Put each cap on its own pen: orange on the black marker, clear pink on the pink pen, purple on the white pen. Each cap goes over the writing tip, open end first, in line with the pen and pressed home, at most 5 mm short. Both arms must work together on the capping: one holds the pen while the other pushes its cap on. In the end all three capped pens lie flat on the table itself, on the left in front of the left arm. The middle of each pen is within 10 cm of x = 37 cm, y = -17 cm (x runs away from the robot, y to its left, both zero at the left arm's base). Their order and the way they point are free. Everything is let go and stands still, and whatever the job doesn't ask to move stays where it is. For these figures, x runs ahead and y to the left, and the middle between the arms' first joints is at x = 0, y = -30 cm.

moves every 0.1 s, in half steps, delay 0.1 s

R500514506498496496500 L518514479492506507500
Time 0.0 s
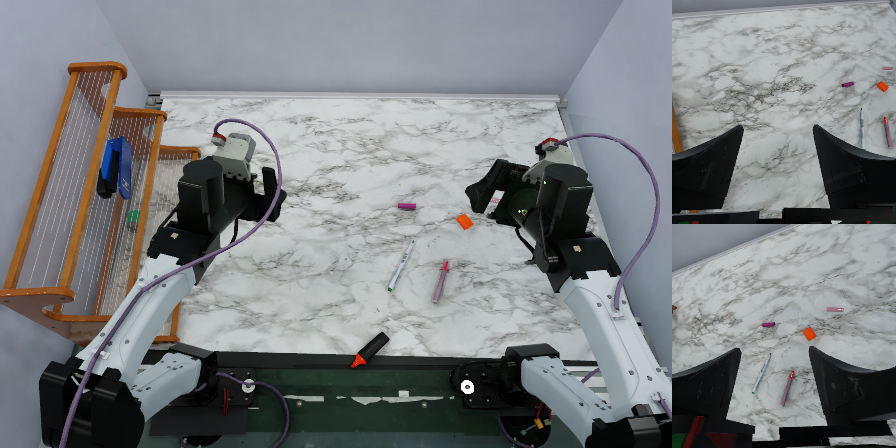C561 R573684368481544588593536502085 L466687374536539585593483468085

R503528510495492492500 L537526459487510513500
R501526510495492492500 L533524461487510511500
R505530514495490490500 L537526453485510515500
R505524518499486488500 L533526451485508517500
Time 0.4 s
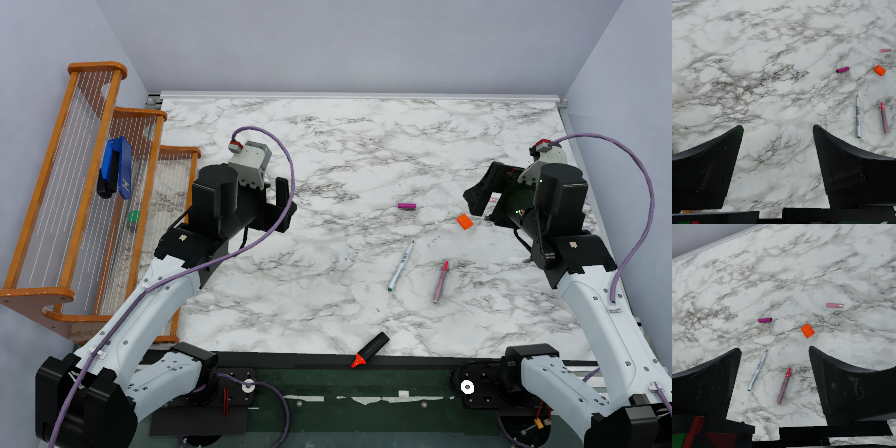C561 R573689368480549585594533503085 L472692369540547579592485463085

R506528522499486488500 L538528445485508519500
R506534524499484486492 L550528438484512521493
R504534524499482486492 L544528441482510521493
R504530524499482486494 L542528445482506521494
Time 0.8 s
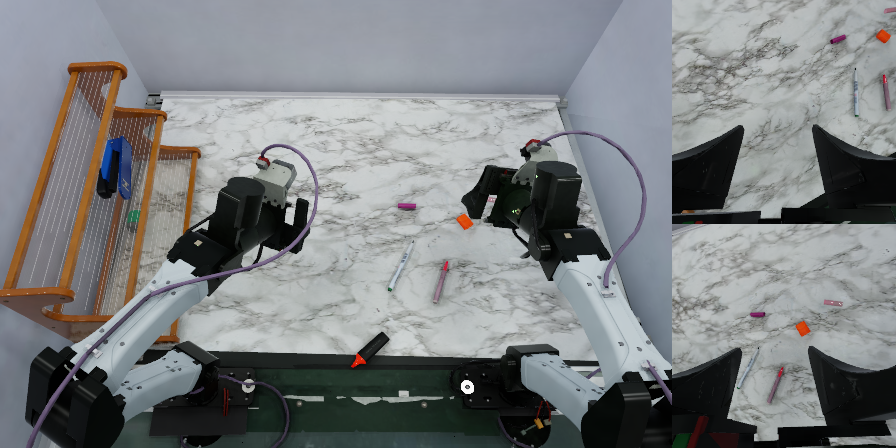C561 R574696370477555580596528508078 L480699358541559570589491455079

R504528526501482486495 L544526447481506519494
R504528526501482486495 L546522446481506519495
R504528526501482486500 L546518448483506517500
R506528526501482486494 L548518448483506517495
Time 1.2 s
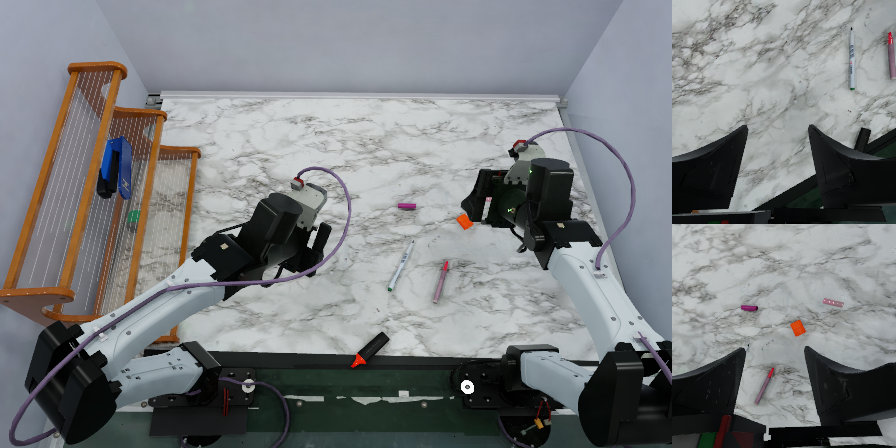C561 R574702372475560576596522515074 L489706348539571559585496448073

R506530526501482486494 L548520446483504517495
R506526528501484486500 L548520448483504517500
R506526528501484486494 L550520446481504517494
R504526530501482486495 L550522446481506517495
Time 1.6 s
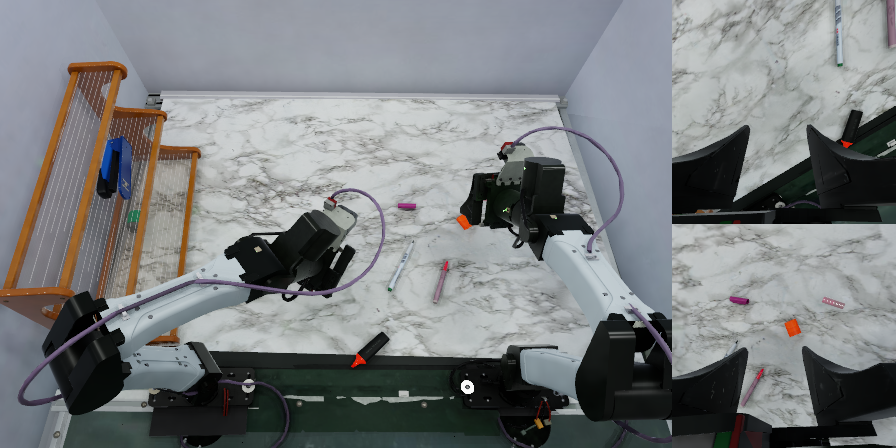C561 R575709374473565571596517521067 L497712339535580548581499441067

R506522532503482488500 L550520446481506517500
R506518534503482488500 L550522444481508517500
R507514538505482488500 L552522442481508519500
R505510540507482487500 L552522440481508517500
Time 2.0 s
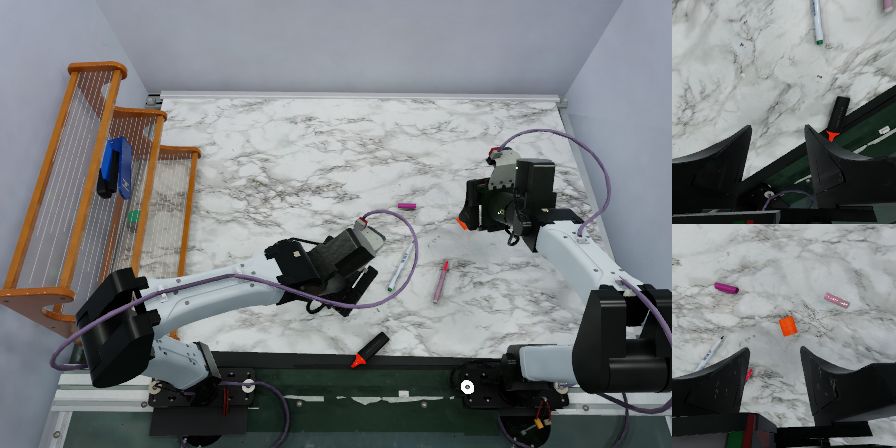C561 R576718375472571564595513527064 L505718330530588537576501435064

R505508544507482487500 L554524438481508517500
R506502548509484487500 L553526436479508518500
R506498550509484489500 L550522438479508518500
R505490546511488491500 L537514453483506513500
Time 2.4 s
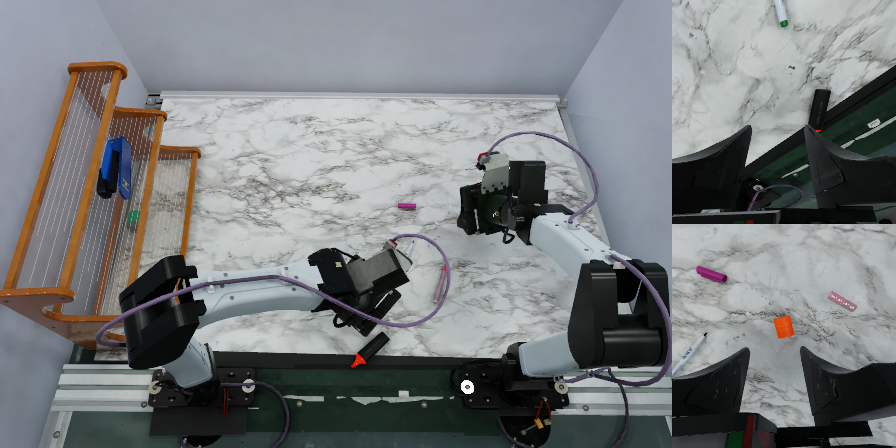C561 R576724376472576559594508534064 L514724320523594527571503430064

R505488542510488493500 L529508458485504511500
R503484540512490493500 L523504464487504509500
R503484542510490495500 L527502464487504509500
R503486538510492495500 L524504466489504509500
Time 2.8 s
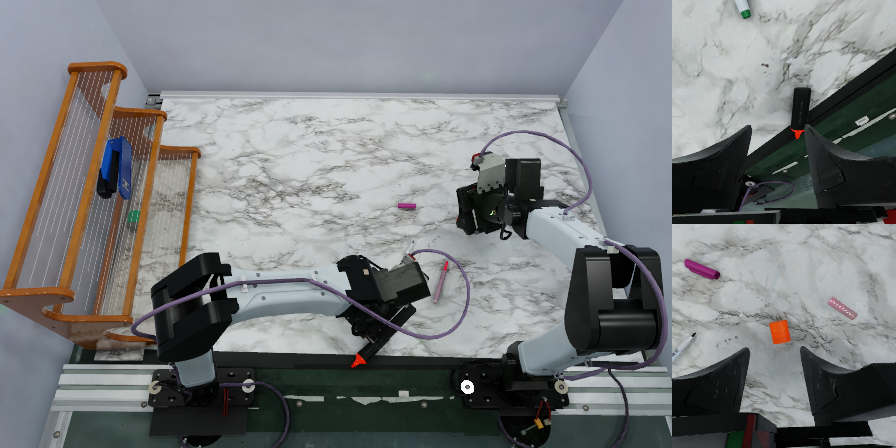C561 R577727378472577557592505539064 L518726315519596520568502427064

R503484538510494495500 L518504471491502509500
R503482534510494497500 L514500475490502507500
R503480536510496497500 L512498477492502507500
R503480536510496497500 L514498479492502505500
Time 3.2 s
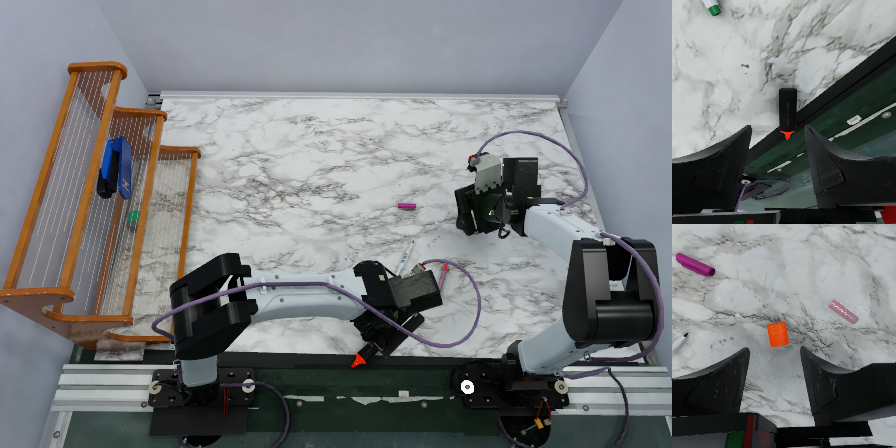C561 R577729379472578555591504541064 L520728312516597516566502425064

R503480536510496497500 L514498479492502505500
R503480534510496497500 L512498479492500505500
R501478534510496499500 L509496483494500504500
R500476532510498499500 L505492488
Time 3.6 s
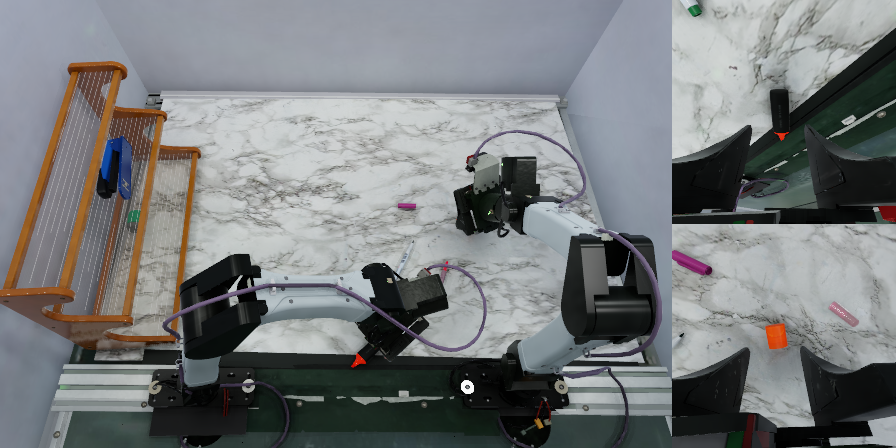C561 R577730379472579554590503542064 L522730310515598514565501424064

R500474532510498499500 L503490490
R500474532510498501500 L504490494
R500474532510498501500 L504490494
R500476530510500501500 L504490494
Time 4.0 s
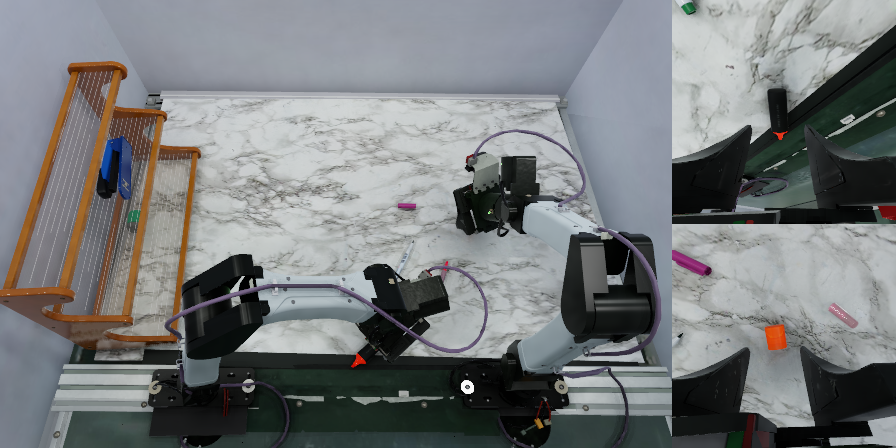C561 R577730380472579554590503543064 L522730310514598513565501424064

R500476528510500501500 L504490494
R500474528510500501500 L504490494
R500474528510500501500 L506490494
R500476528510500501500 L504492494
R500476528510500501500 L502496494
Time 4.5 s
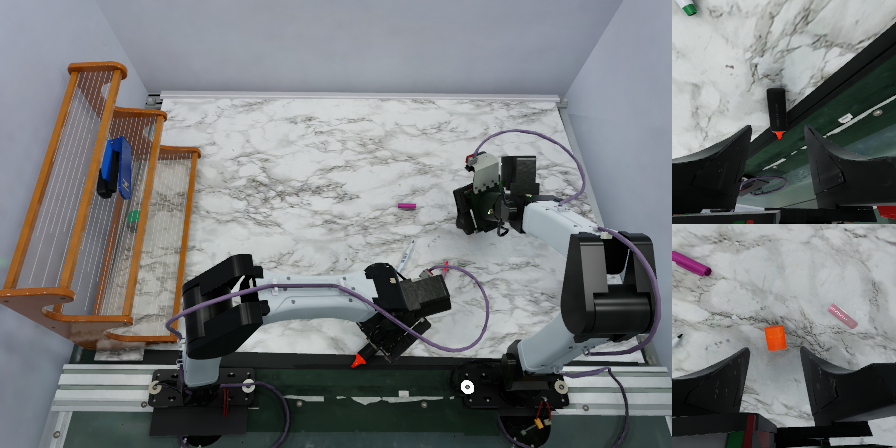C561 R577730380472579554590503543064 L523728310515598513565500424064

R500476528510500501500 L498500496
R500476528510500499500 L498500496
R500476528510498501500
R502476526510500499500
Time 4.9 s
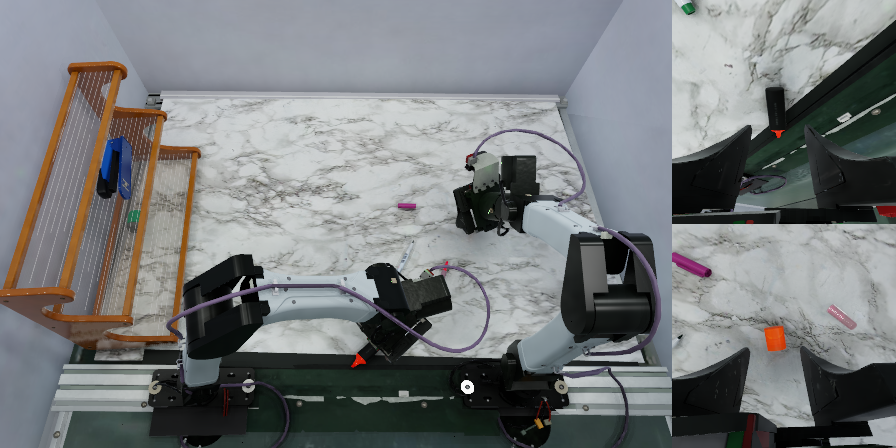C561 R577729380472578555590503543064 L522728310514598513565501424064

R502480522508500499500
R501482520506500502500
R501482520506500502500
R501482520506500500500
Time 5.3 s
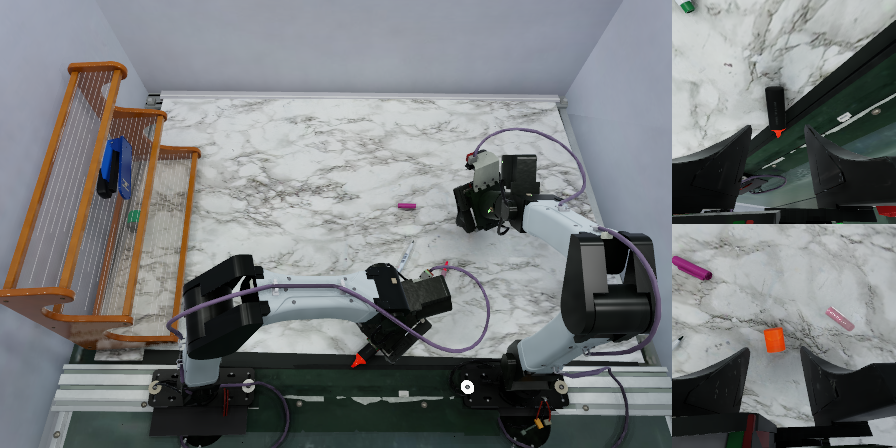C561 R577729381472578555590502543064 L522728309513598512565501424064

R501482520506500500500
R501482520506500500500
R501482520506500500500
R501484518506500500500
R501486516
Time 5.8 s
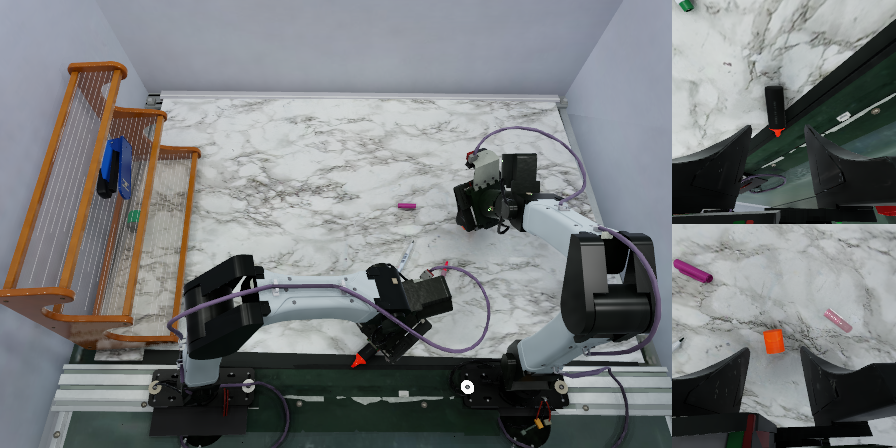C561 R577728382472577557590502543064 L522728309513598512566501425064

R501492510
R501492510
R499494508504494500500
R496496506504488500500
R492498503504480500500
R490500501502474502500
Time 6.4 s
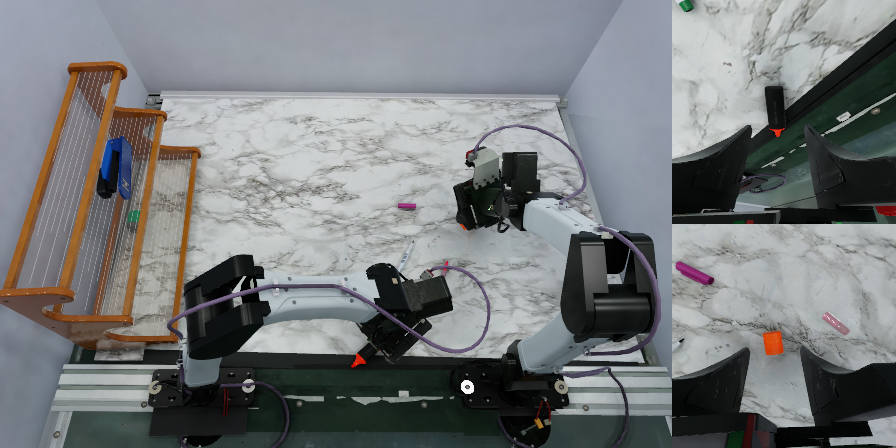C561 R577728382470577556589501546064 L522728309513598512566501425064

R492514501502480502500 L494516500500496500500
R494526502500486502500 L490532501
R496524502500492502500 L488532501
R496526502502494502500 L486542499500496500500
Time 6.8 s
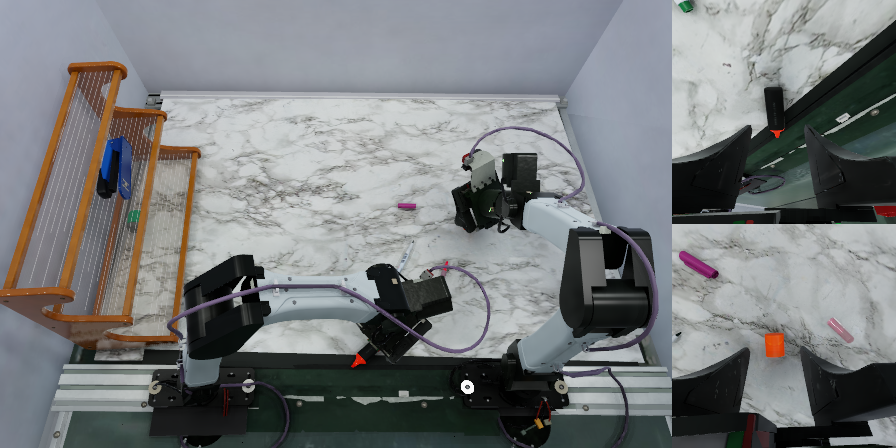C561 R576731382466577554585501552064 L522730309513598512566500425064

R498526500 L490542501
R498530496 L494542502
R499534490 L494538502
R499534488 L494536502
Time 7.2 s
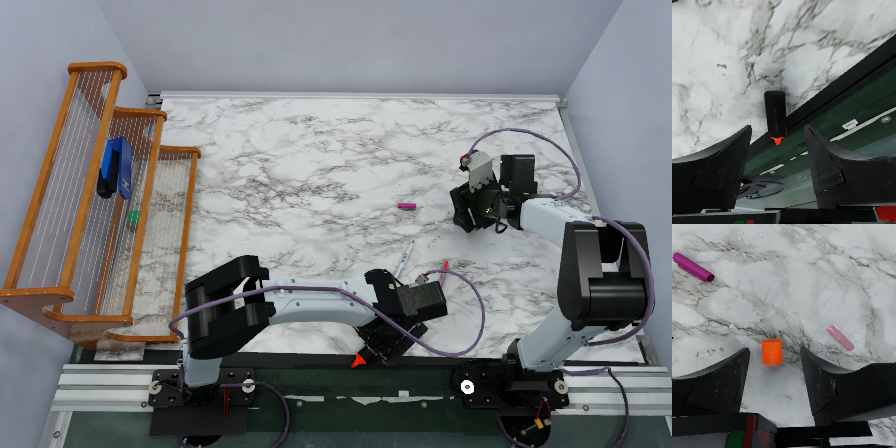C561 R576733384466576555585499553064 L521734309513598512567500426064

R499530488 L494532502
R499530490 L494532502
R499532488 L492534503
R499528488 L492530503
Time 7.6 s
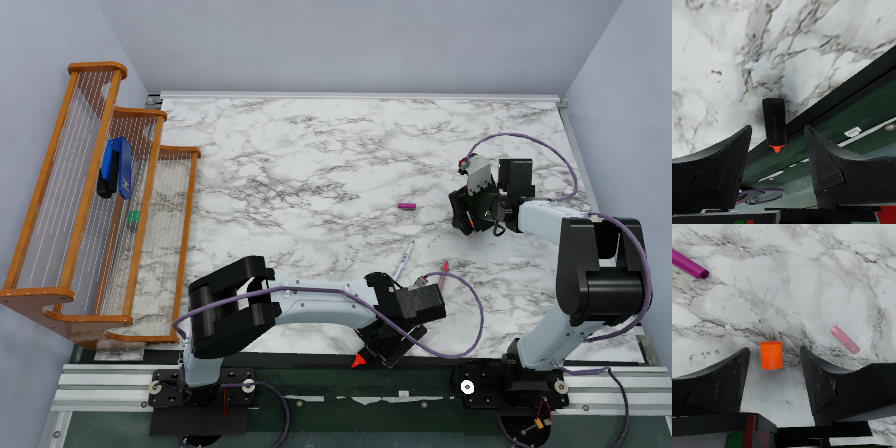C561 R576736384466576555584499554064 L522737309514598513567500426064

R499522486 L490526503
R499522482 L488524501
R499522480494500502500 L486524501
R501522480492500503500 L486524499
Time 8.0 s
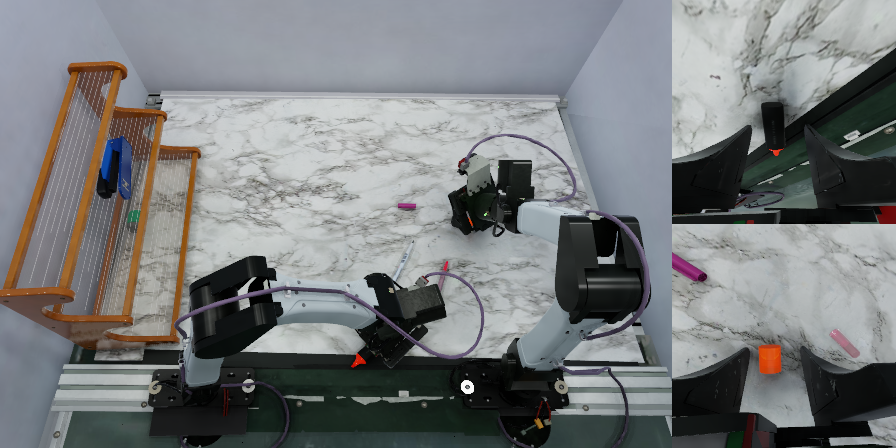C561 R576735385465575556584499554064 L522737309515598513567500426064

R501522480492500503500 L486524499
R500522478492500503500 L486524499
R500522478492500503500 L484524499
R501522480492500501500 L484524499
R500522478492500501500 L484524499
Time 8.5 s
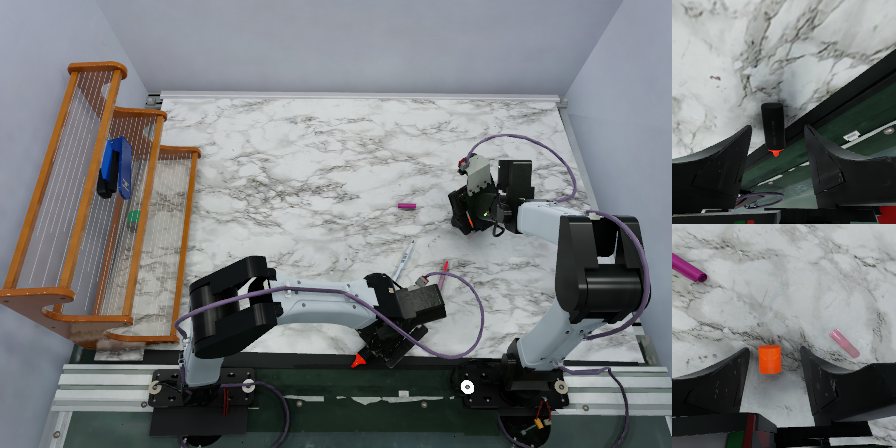C561 R576736385465575556584499554064 L523737309515598513567499426064

R500522478492500501500 L484522499498498506500
R501522480492500501500 L484522499498498506500
R500522478492500503500 L484522499
R500522478492500501500 L484522499
R501522480492500501500 L484522499
R500522478492500501500 L484522499
R500522478492500501500 L484522499
R501522480492500503500 L484522499
R500522478492500503500 L484522499
R501522480492500501500 L484522499
R500522478492500501500 L484522499
R500522478492500501500 L484522499
R500522478492500501500 L484522499
R500522478492500501500 L484522499
R500522478492500501500 L484522499
R501522480492500501500 L484522499
R500522478492500501500 L484522499
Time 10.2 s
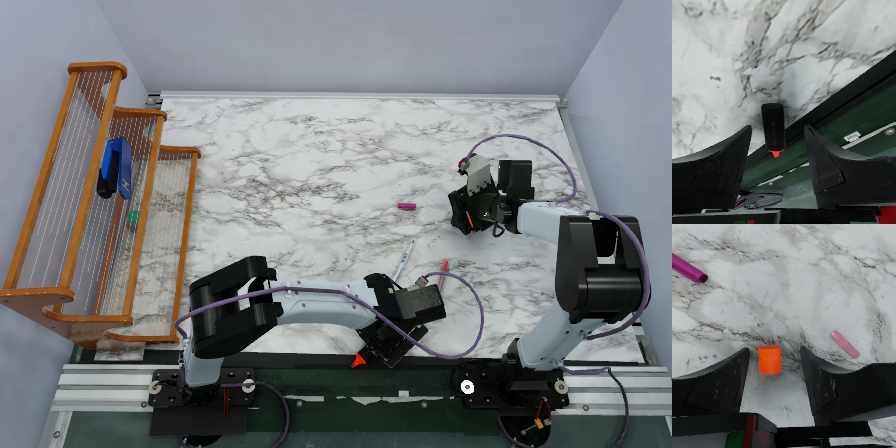C561 R576735385465574557584499554064 L523737309515598513567499426064

R502522478490500501500 L484522499
R502522478490500501500 L484522499
R502522478490500499500 L484522499
R502522478490500499500 L484522499
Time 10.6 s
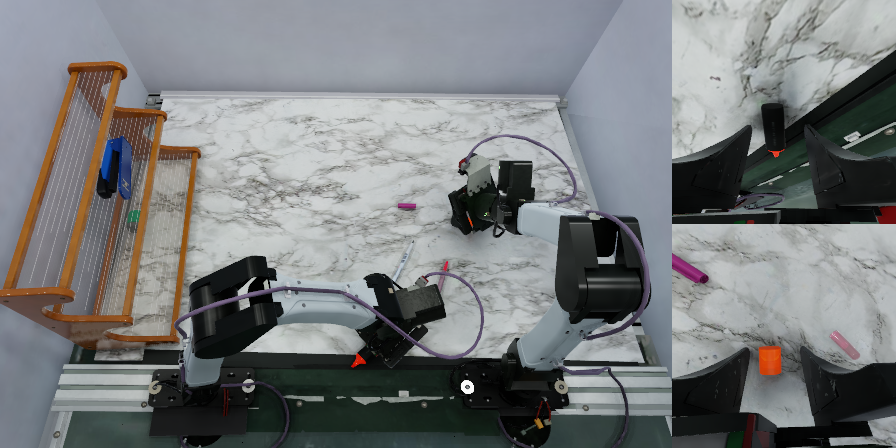C561 R575735385464574557584499554064 L523737309515598513567499426064

R502514478490500499470 L484514499498498506470
R502506478490500501470 L484506499498498506470
R502506478490500499460 L484506499498498504460
R505506480492502499464 L486506499498498504464
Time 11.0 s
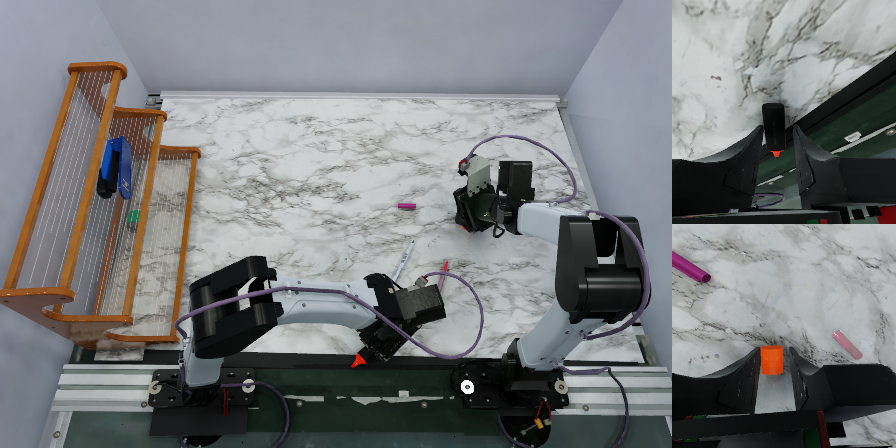C561 R575736385463574556584501555030 L522737309515598513567500426029

R507506481492502497470 L486506499498498504470
R507506483492502497475 L486506499498498504475
R507506481492502497475 L486506499498498504475
R507506481492502497475 L486506499498498504475
R507488481492502497490 L486488499
R507470481492502497490 L486468497
R492438477484504503490 L488432503508504501490
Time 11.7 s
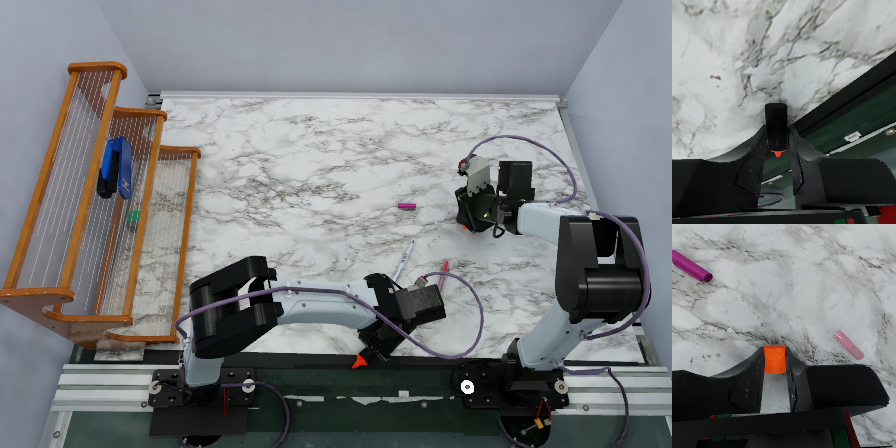C561 R575736384463575555584501555025 L522737309515598513568500426025

R476406474481504509490 L495394508518510499490
R450394480477506518490 L507374520531518490490
R430396479474506526490 L522366528543524481490
R434428473474504524490 L518394527539522483490
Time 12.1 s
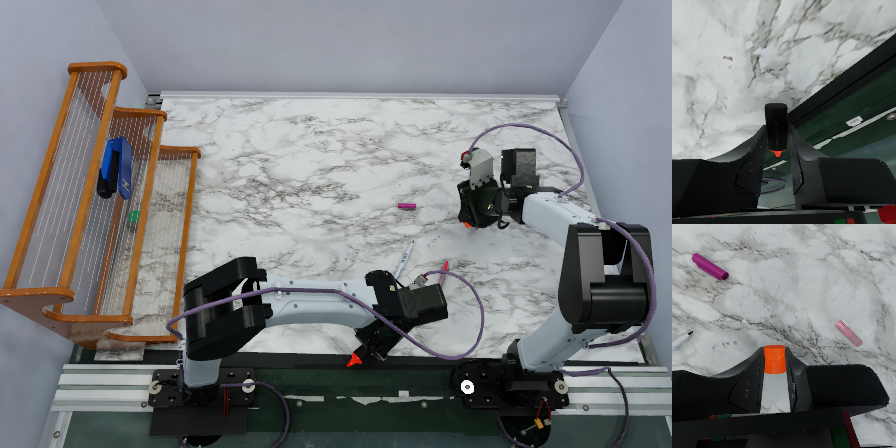C561 R572725382461578549585509553025 L521727309514597519565505424025

R427448461466504529490 L512412533543524485490
R423452458462506531490 L515418539547526486490
R409450459459508537490 L517412543553530484490
R399450461457506539490 L523406542557532480490
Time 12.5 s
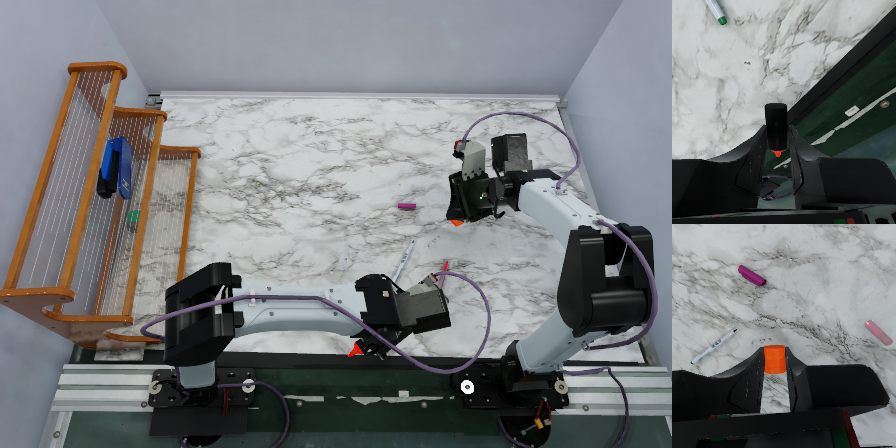C561 R562720377453579538583527548025 L521720311519593532556516419025

R399456457453508542490 L525406544559532478490
R398460455451508540490 L523414546561530477490
R398456455451508542490 L523416546561530477490
R397452458453508542490 L525414546562530477490
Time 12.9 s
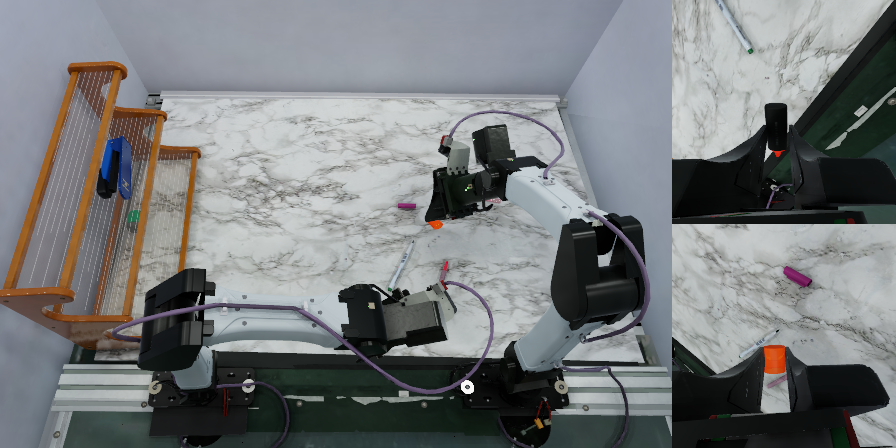C561 R549717372441577523578549538025 L523712314531583547545531416025

R397450459453508542490 L529408546562530475490
R397448459453506542490 L531402546562530473490
R397446461453506542490 L531400546562530473490
R397444463453506544490 L531398544562528471490
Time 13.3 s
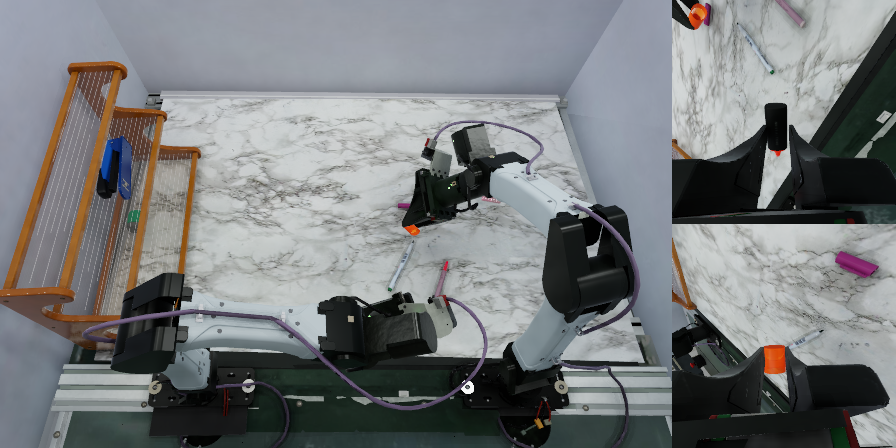C561 R535714367429570510570568523025 L524706318543569558534547419025

R397442465453506544490 L533394542562528471490
R397440469455506543490 L533392538560528471490
R400440471457506543490 L533390538560528470490
R404442471457506543490 L531388536560528470490
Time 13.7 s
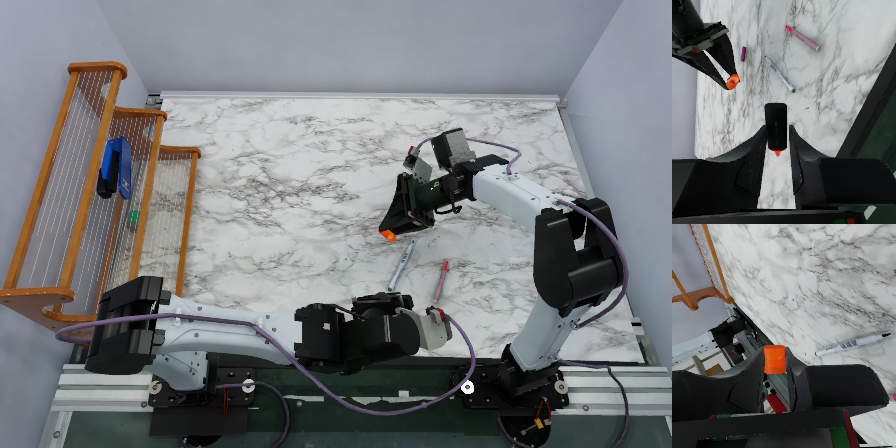C561 R522710361419558499558581505025 L526700322557552564524563427025

R409444467455506543490 L527390536560526468490
R421454464455504541490 L525390534558524468490
R440462468462504533490 L522398528546518469490
R450462474466502531490 L518402527542518469490
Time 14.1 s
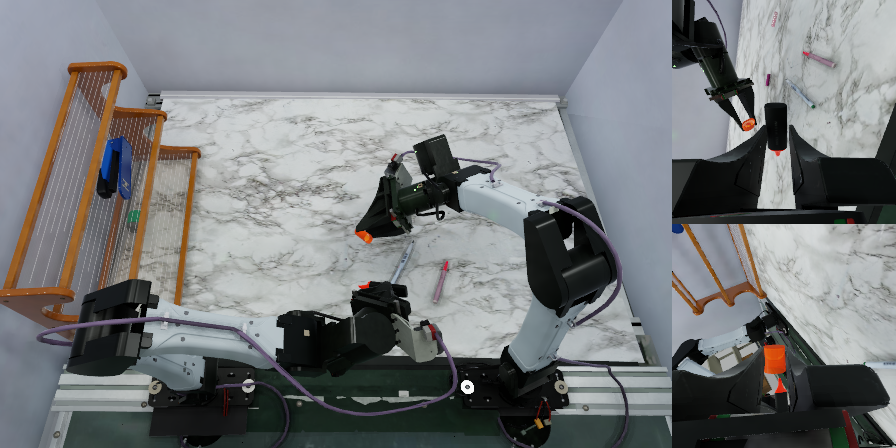C561 R511706357410543493544589487025 L527696325568535564518577439025

R458462477472502528490 L516406523538518469490
R462462477474500528490 L510414521536516471490
R468466478478498524490 L509416519532514474490
R478466480480498522490 L507420518530514474490
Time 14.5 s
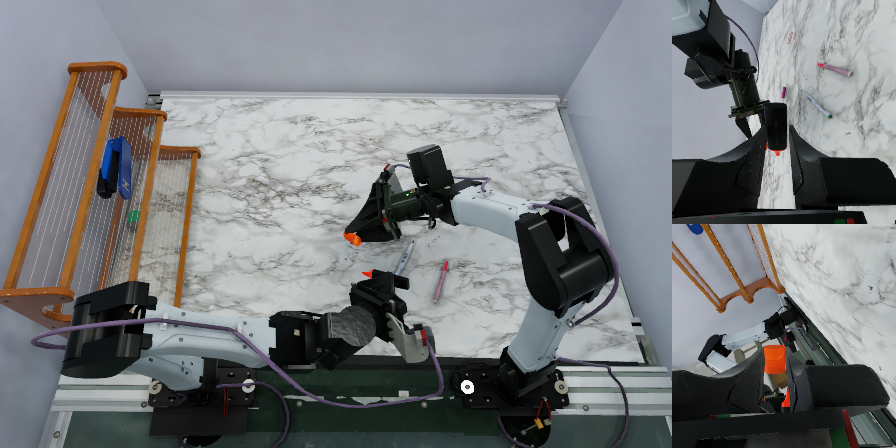C561 R506704355406533492534591475025 L528692327575524562517584448025

R488466479482498521490 L501426516528514474490
R496472476481496519490 L495434518528512474490
R498470472481496519490 L493434517528512474490
R498464476484496521490 L495432516528514472490
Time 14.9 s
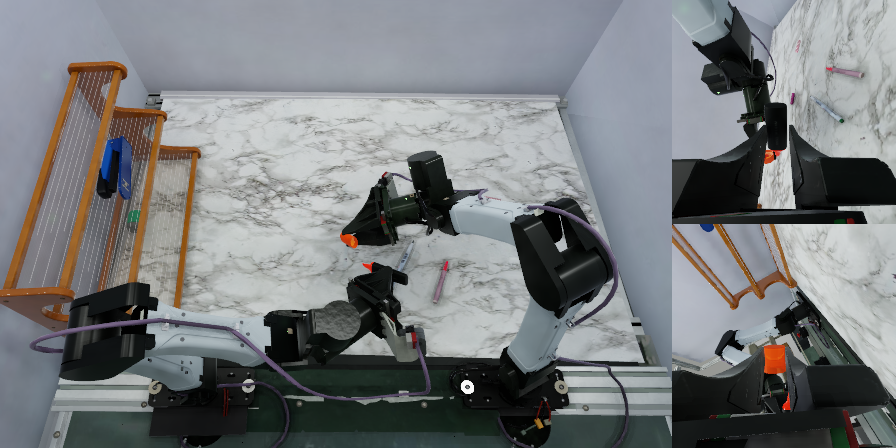C561 R505702353404526490528590466025 L527692329579517559516588454025

R499466480489496517490 L499430512524510472490
R499468484493496513490 L502428506518508475490
R497468490499494510490 L504426502514504475490
R497474488501494508490 L502432502512502477490
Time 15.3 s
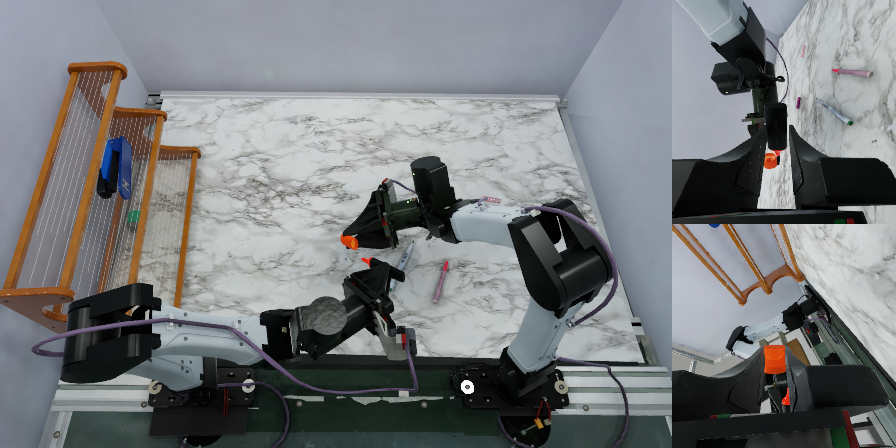C561 R505701352403521490523589461025 L527692330582512557516589458025

R499478488500494506490 L500436504510500479490
R499480488500496506490 L500440504511500481490
R499480488500496506490 L498442504511500481490
R499480488500496506490 L498442504509500481490
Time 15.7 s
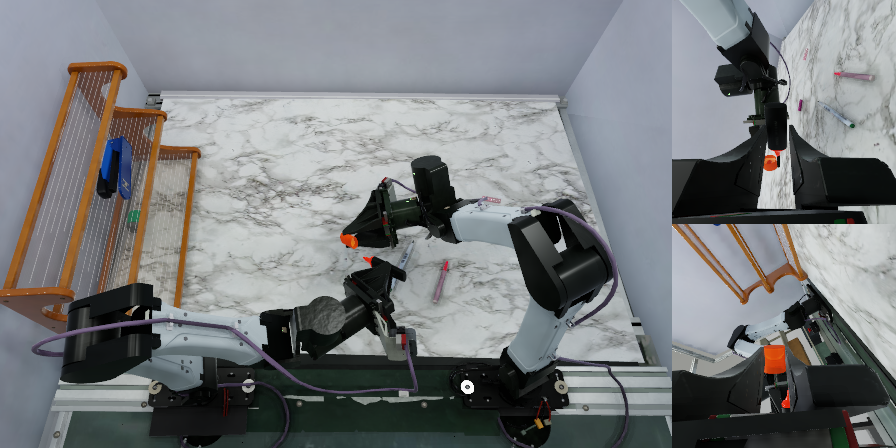C561 R505701352403520490522589461025 L527691330582510557517590459025

R499482488500494504490 L498442504509500481490
R499482488502494504490 L498444504509500481490
R499482488500494504490 L498444504509500481490
R499482488500494504490 L498444504509500481490
R499482488500494504490 L498444504509500481490
R499482488500494504490 L498444504509500481490
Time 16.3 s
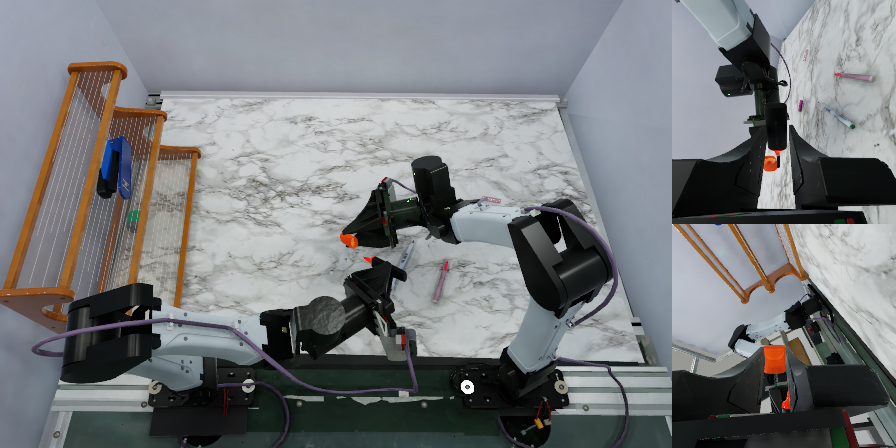C561 R505700352402520490522589461025 L527690330582510556517590459025

R499482488500496504490 L498448504509500483490
R499482488 L498460504507498487490
R499484490 L500478502503498492490
R499484490 L500490502
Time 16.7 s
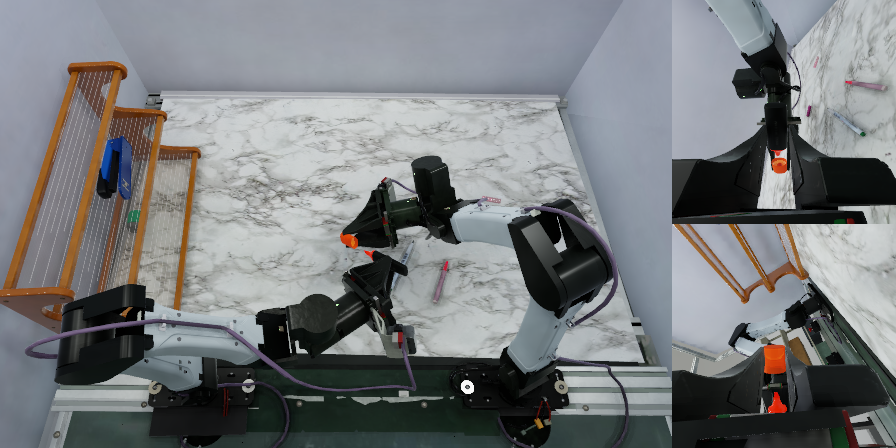C561 R505700352402519490522589461025 L527685331583502556523589462025

R499484490 L500494502
R499484490 L500496502
R499484490 L500496502
R499484490
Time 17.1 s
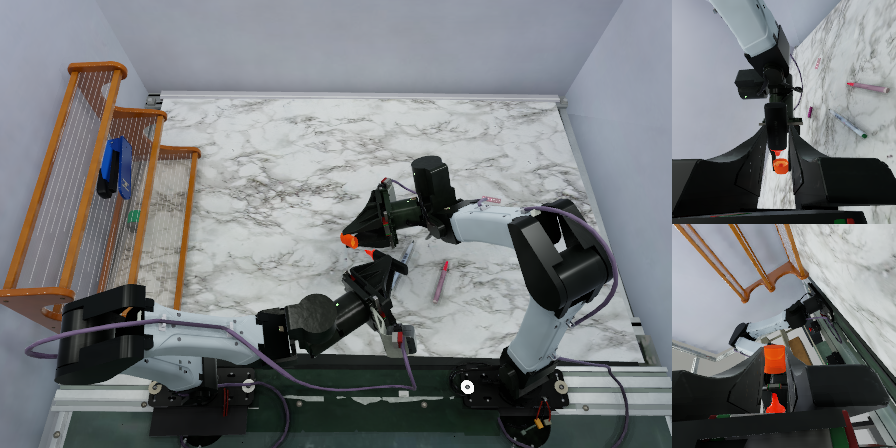C561 R505700352402519489522589461025 L527684331583502556524589462025

R499486492
R500488494
R500492496
R500494496
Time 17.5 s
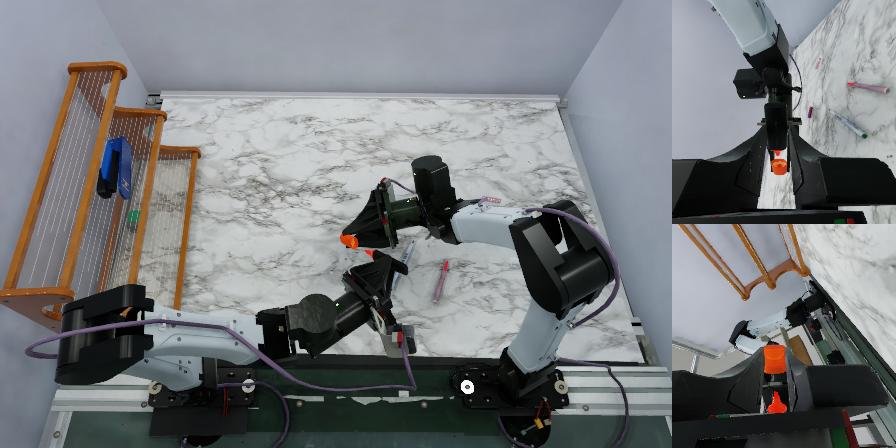C561 R505699351402518488522590461025 L527684331583502556524589462025

R500494496
R497494492502492504490
R495492486503484508490
R501488482503484508490
R505488484504488506490
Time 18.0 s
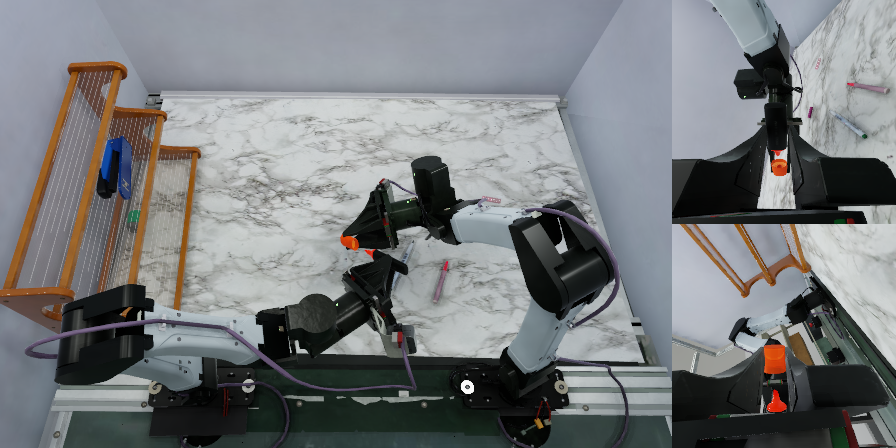C561 R505698349403516484521590461025 L527684331583501556524589462025

R509488489504492504490
R508492493
R510490493
R514486493
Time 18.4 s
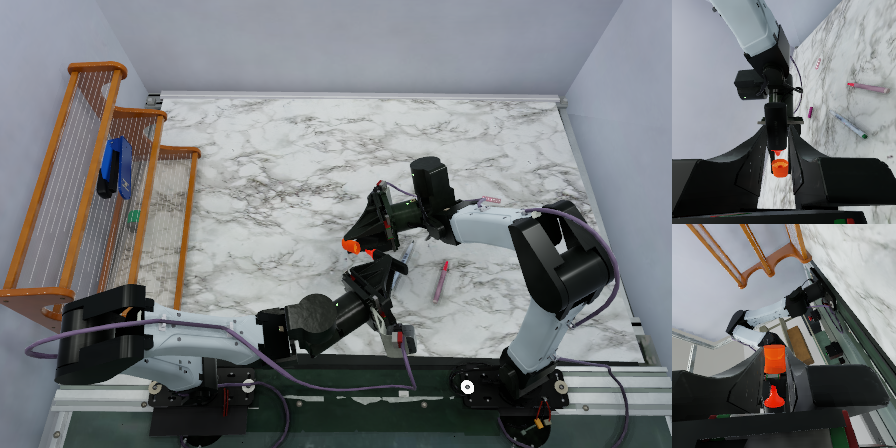C561 R506698347403515481521590462025 L527684331583501556524589462025

R517486491
R516488493
R513494491
R512500495
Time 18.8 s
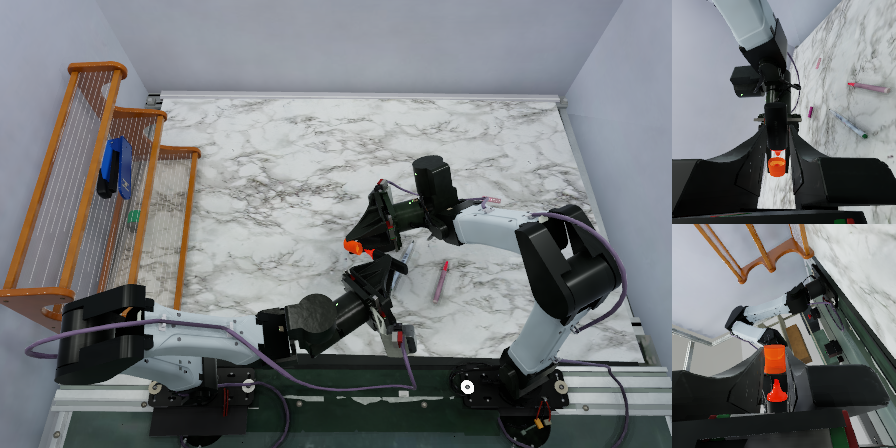C561 R506695346403514480521591465025 L527684331582501557524589462025

R512502497
R510502499
R510502501
R510502501
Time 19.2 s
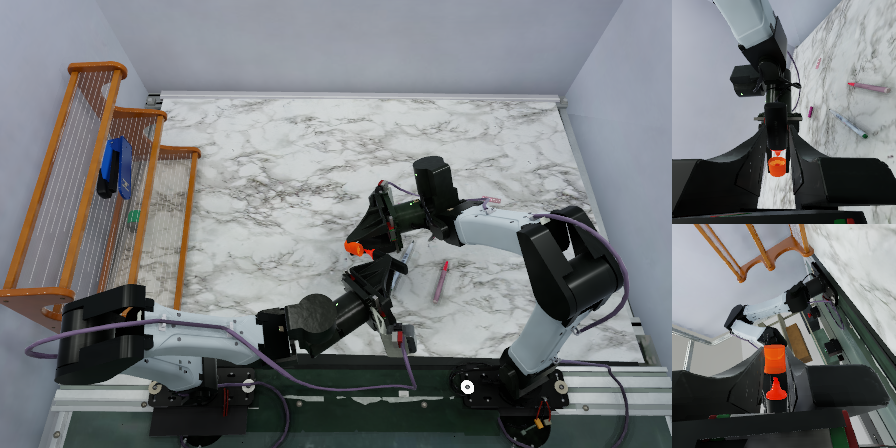C561 R507695345403514480521591464025 L527684331582501557525589462025

R510502501
R508502501
R508500503
R508500503
R508500503
R508500503
R508500503
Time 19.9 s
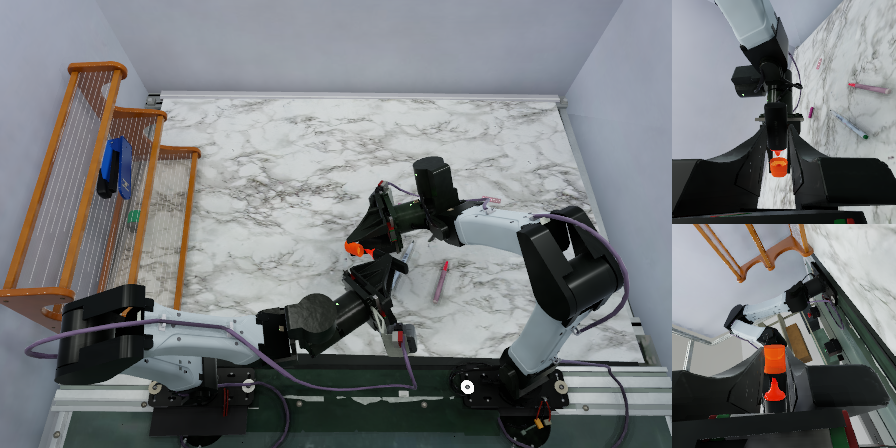C561 R507695345403514480521591464025 L527683331582501557525589462025

R508500503
R506500502
hold
hold
